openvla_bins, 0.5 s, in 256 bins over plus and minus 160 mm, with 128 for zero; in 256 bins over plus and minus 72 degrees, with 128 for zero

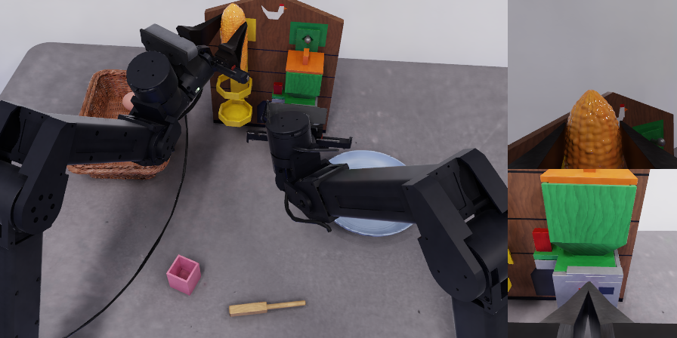R 83 -91 869, 12 -57 81, 99 10 -8, 0. L -35 -234 791, 57 -78 25, 80 46 -38, 41. Camera 743, 0 -64 -77

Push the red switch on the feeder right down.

128 138 147 128 128 127 0 128 128 128 128 128 128 0
